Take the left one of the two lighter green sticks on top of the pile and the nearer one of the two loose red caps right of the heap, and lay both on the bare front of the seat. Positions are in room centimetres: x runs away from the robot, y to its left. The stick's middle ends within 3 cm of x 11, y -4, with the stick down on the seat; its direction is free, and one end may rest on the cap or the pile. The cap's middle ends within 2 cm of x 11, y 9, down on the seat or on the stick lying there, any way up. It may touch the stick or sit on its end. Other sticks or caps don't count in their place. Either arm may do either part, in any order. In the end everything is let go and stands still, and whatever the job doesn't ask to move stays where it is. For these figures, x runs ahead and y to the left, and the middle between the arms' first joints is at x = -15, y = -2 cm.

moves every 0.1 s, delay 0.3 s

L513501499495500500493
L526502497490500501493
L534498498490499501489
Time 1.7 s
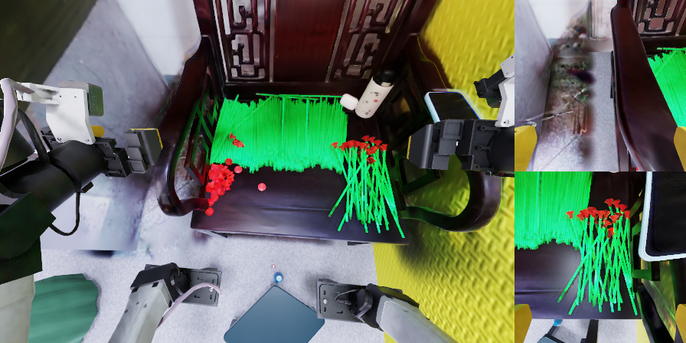C568 R573579291503589546600500492094 L437579304507556583600501492094

L532489500494495502492
L531490500495492502500
L517487501499490501500
L516491503499489500492
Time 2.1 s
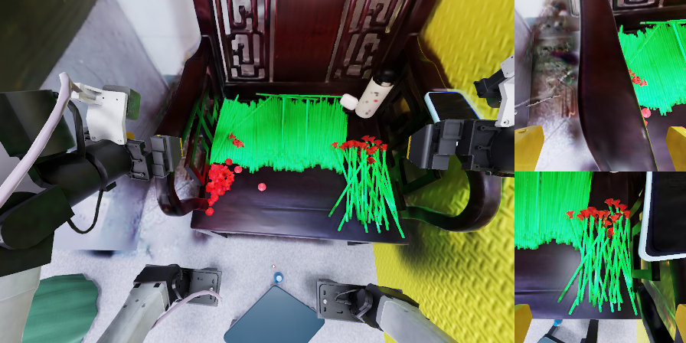C568 R573579291503589546600500492094 L448585302513568572599500483082

L522494502497491500492
L532497501496493500500
L521495503499492499500
L520497503499491499492
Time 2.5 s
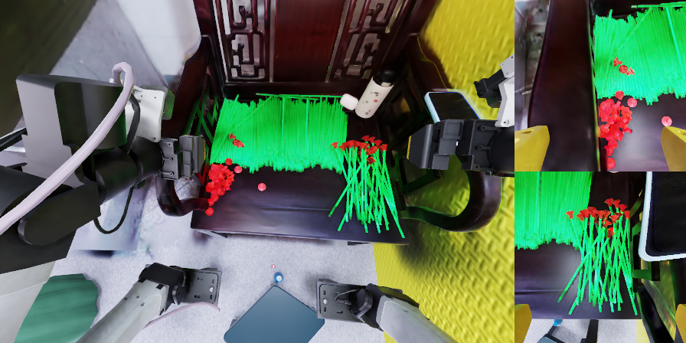C568 R573579291503589546600500492094 L459586301509575566599501484075

L523500503498492499492
L532505503496494499500
L522502504498494499500
L521504504498494498492
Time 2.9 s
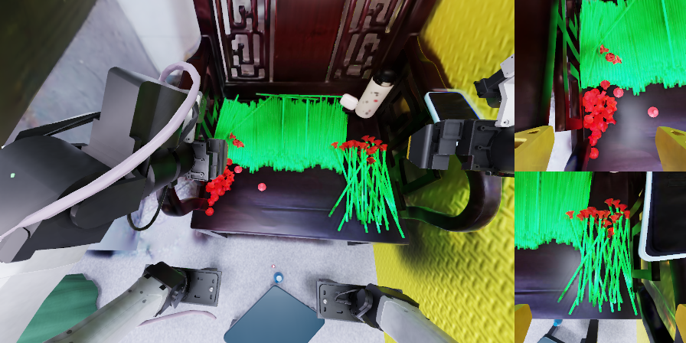C568 R573579291503589546600500492094 L470591300506581558599503485066

L523508504498494498492
L529515503496495498500
L521510504498495498500
L519512505498496498492
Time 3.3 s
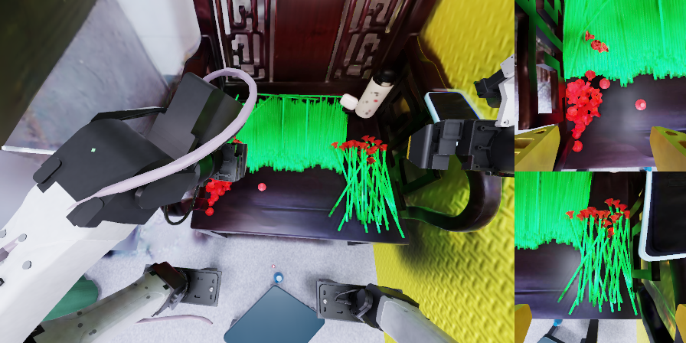C568 R573579291503589546600500492094 L478596299504585552599503487060

L520517505497496498492
L524528504494497499500
L519523502495498499500
L516527500494498499492
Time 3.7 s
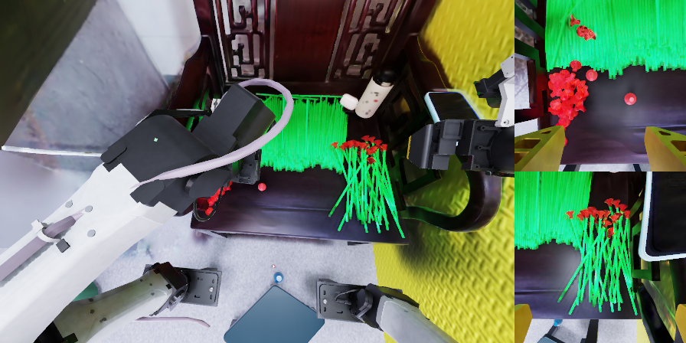C568 R573579291503589546600500492094 L485604299503589546599503489051

L516531500493498498492
L517539500491498499500
L513531498492499499500
L512531498492499498493
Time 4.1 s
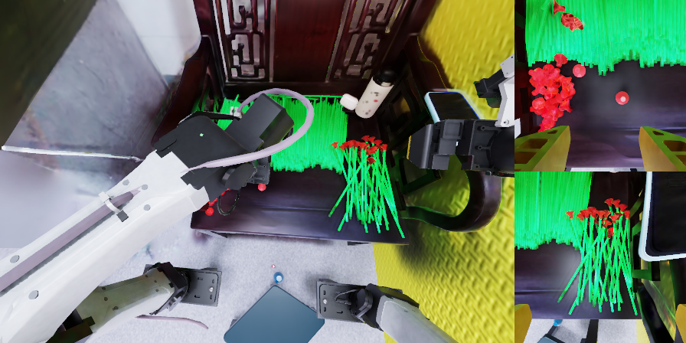C568 R573579291503589546600500492094 L490613300501592540599503490043

L512533499493499498493
L511539499491499499500
L507533498492499499500
L506526498492499499493
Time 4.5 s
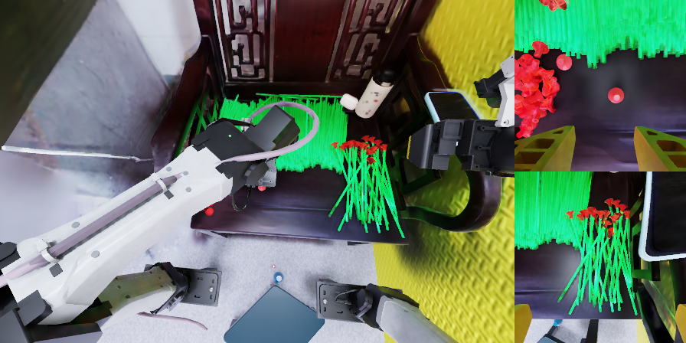C568 R573579291503589546600500492094 L493623300501595532599503490038

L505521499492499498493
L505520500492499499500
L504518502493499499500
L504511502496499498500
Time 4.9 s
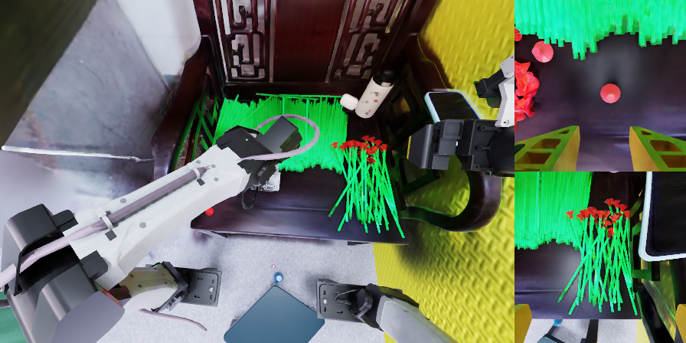C568 R573579291503589546600500492094 L495634298500597523599503489032

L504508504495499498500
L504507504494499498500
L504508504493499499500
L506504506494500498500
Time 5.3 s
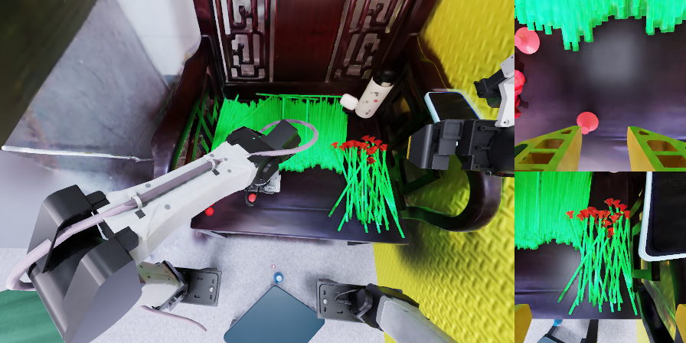C568 R573579291503589546600500492094 L495639297499599516599503490030

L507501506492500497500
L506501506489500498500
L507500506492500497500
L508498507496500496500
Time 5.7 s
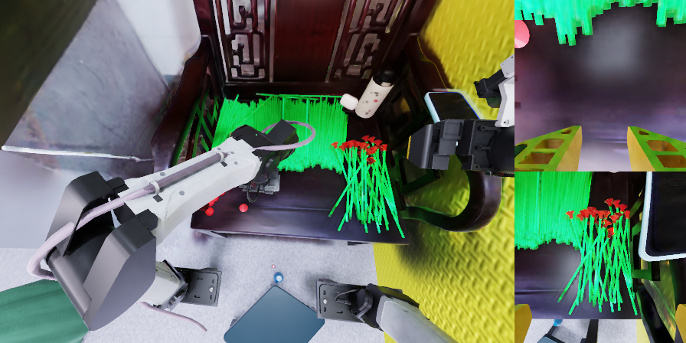C568 R573579291503589546600500492094 L495643297497600507599503490030

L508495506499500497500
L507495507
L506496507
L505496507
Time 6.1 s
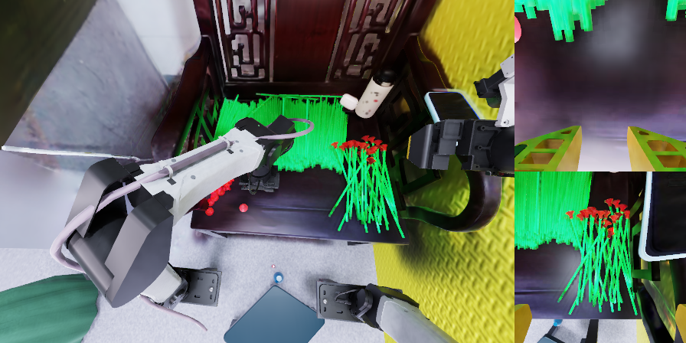C568 R573579291503589546600500492094 L495644297497600499600503491030

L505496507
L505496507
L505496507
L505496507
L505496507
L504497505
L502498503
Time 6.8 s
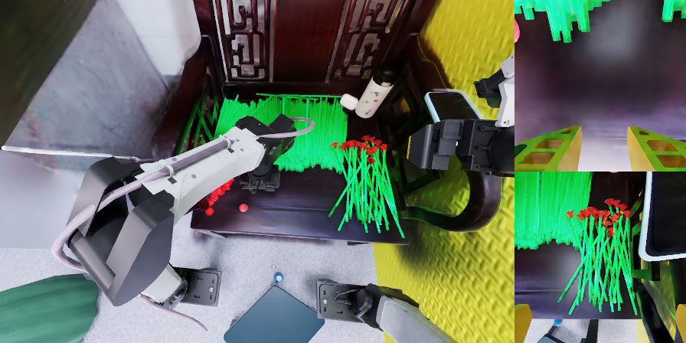C568 R573579291503589546600500492094 L495644297497600498600502490030

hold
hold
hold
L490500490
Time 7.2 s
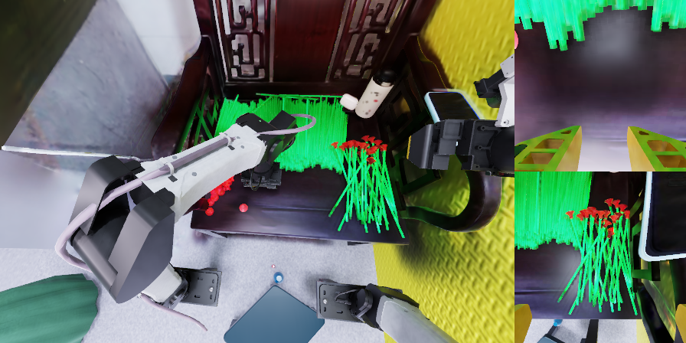C568 R573579291503589546600500492094 L496643298499600499600501491030

L480500479
L476500474
L479495478
L483495482503501497500
L483497482
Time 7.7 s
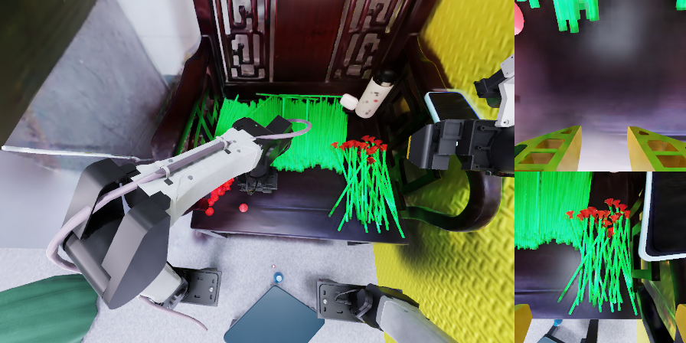C568 R573579291503589546600500492094 L492644294497600496600503491030

L486499484
L490499488
L492499490
L492499491
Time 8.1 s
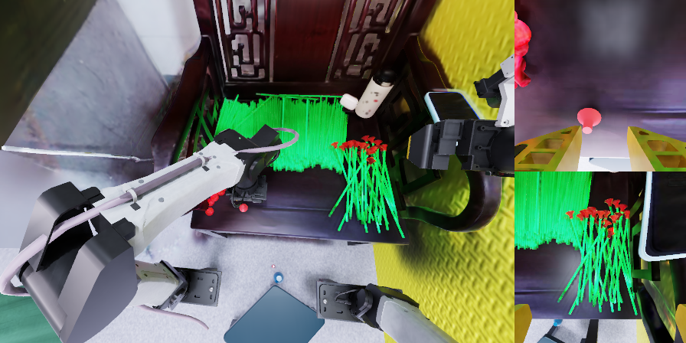C568 R573579291503589546600500492094 L487643289498600497600502490030

L492499491
L492499491
L494500493
L494500493
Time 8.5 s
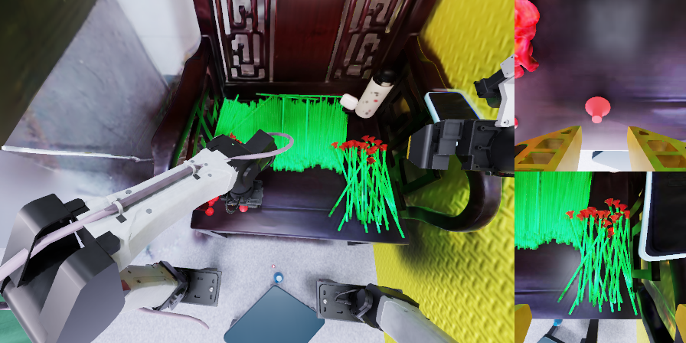C568 R573579291503589546600500492094 L484643286498600497599502490030

L493500493
L494500493
L496500495
L497500496
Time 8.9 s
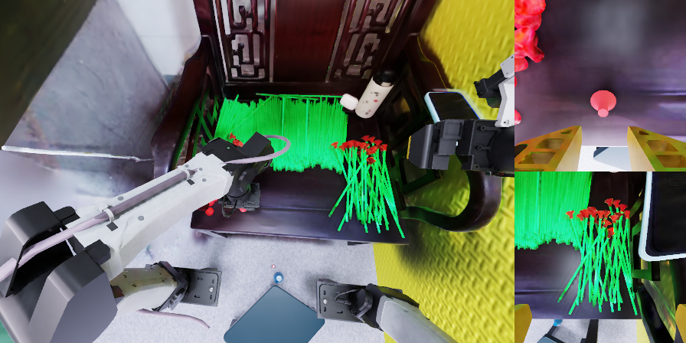C568 R573579291503589546600500492094 L483643284498600497599502490030

L498500497
L498500497
L498500497
L498500497
L498500497
L498500497
L499500498
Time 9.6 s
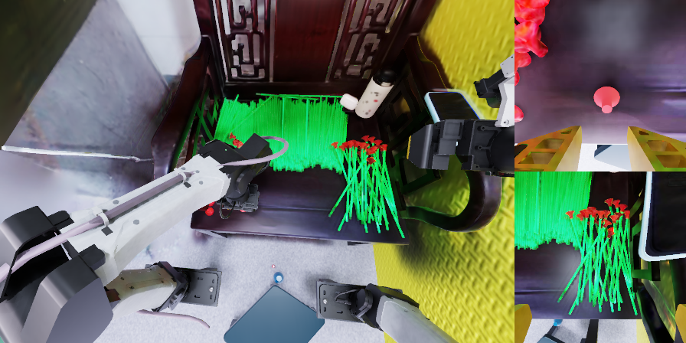C568 R573579291503589546600500492094 L482643284498600497599502490030

hold
hold
hold
L500503499
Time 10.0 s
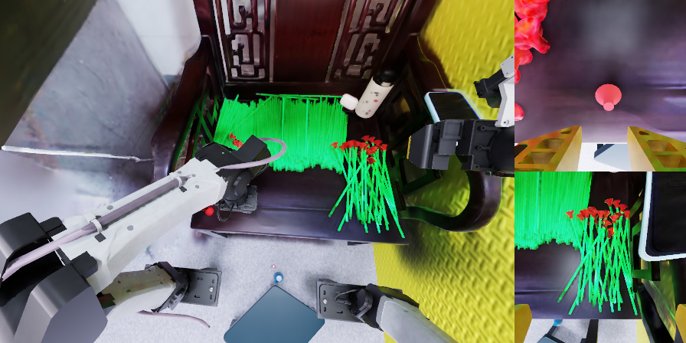C568 R573579291503589546600500492094 L481643283499600498600501490030

L501506500
L501509499
L501512499
L501514497
L501515497
L500514496497499502500
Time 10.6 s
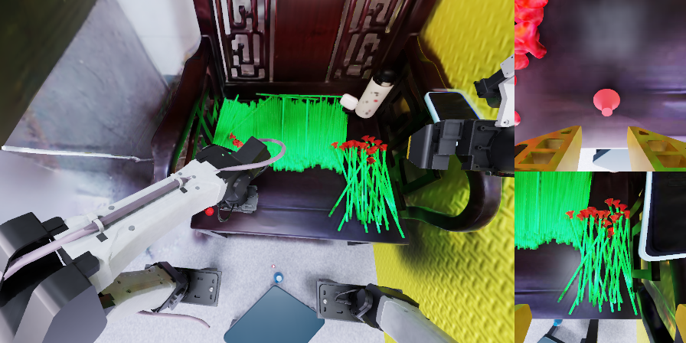C568 R573579291503589546600500492094 L482644284500600500600500490030

L499514496497499503500
L499514497497499502500
L499512497498499502500
L499512496498499502500
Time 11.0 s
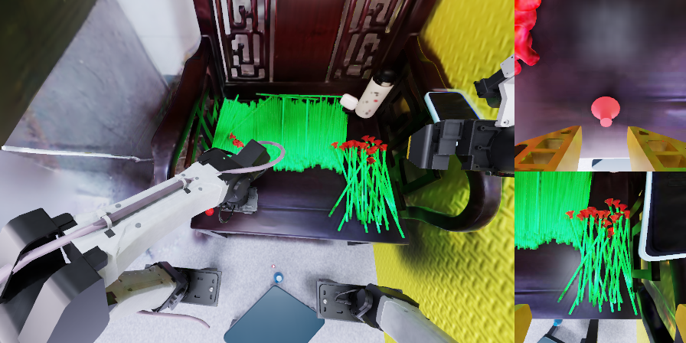C568 R573579291503589546600500492094 L482647284501600501600499490030

L499511497498499502500
L499510497497499502500
L499509497497499503500
L499508497498499502500
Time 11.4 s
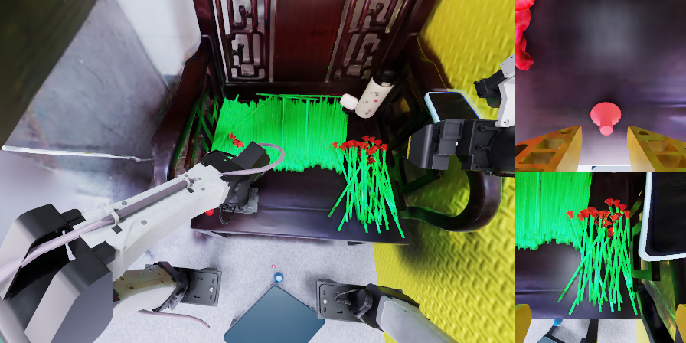C568 R573579291503589546600500492094 L482649284501600501600499490030

L500507497
L499506497
L499506497498499502500
L500505497
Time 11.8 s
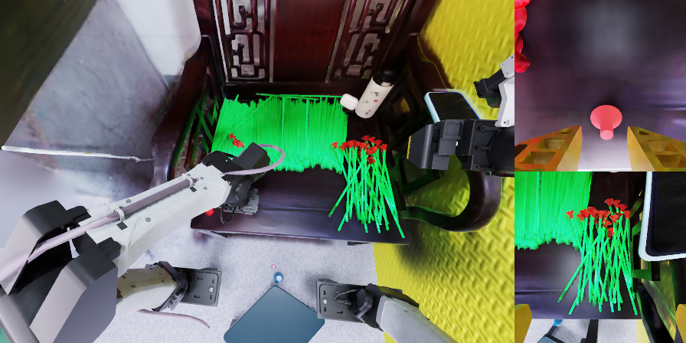C568 R573579291503589546600500492094 L482650284501600500600500490030

L500505497
L500505498
L500505497
L500505498
L500505498
L500505497
L500505497
L500505498
L500505498
L500505498
L500505498
L500505497
L500504498
L500502499
L500502499
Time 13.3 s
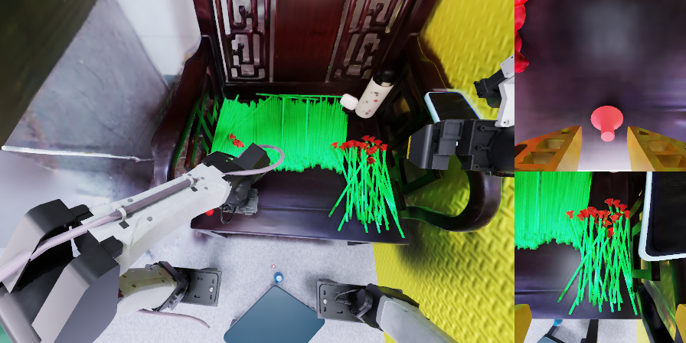C568 R573579291503589546600500492094 L482650284500600500600500491030

L500502499
L500502499
L500502499
L500502499
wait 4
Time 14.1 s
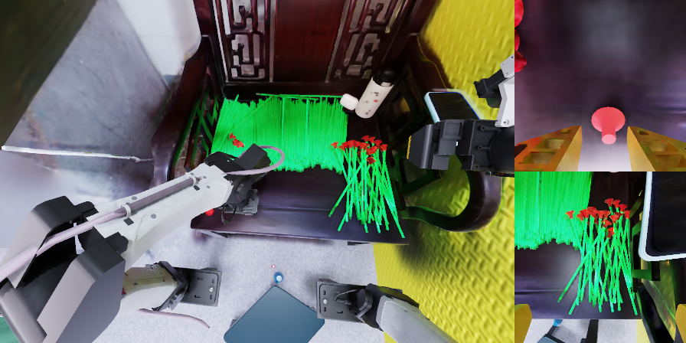C568 R573579291503589546600500492094 L482651283499600499600501491030

hold
L501500500500500500470
L501500500500500500470
L500500500500500500491
L500499500500500500493
L500499501500500500493
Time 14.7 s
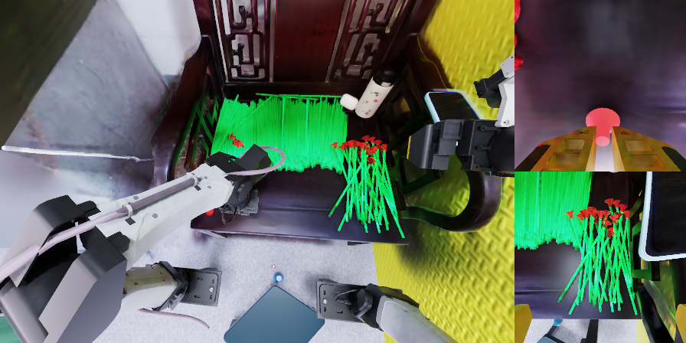C568 R573579291503589546600500492094 L482651283499600498600501491008

L500499501500500500493
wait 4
L500493502
L500487504
L499482513
L499478523502500498493
L496484528503501498493
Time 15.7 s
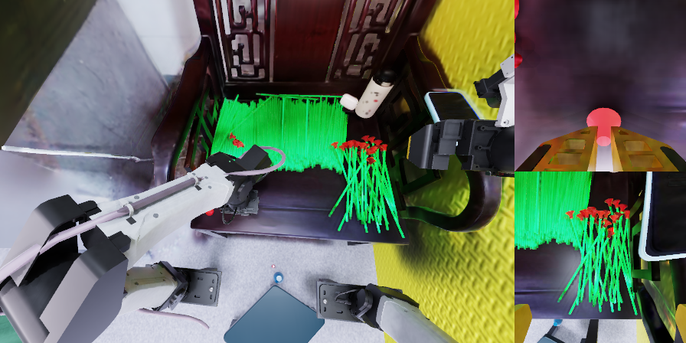C568 R573579291503589546600500492094 L482651283498600497600502491008

L495492528502502498493
L494498521
L495501517
L497503514
